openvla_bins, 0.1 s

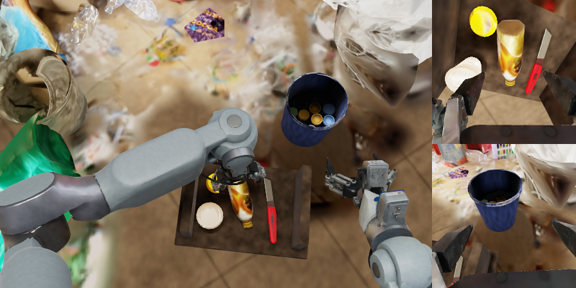R 296 28 1001, -6 -60 80, 100 -8 2, 101. L 57 104 1088, 10 41 91, 97 -26 1, 77. Camera 1192, 0 -32 -95

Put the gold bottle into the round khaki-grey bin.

128 128 128 128 128 128 255 127 129 130 128 128 128 192
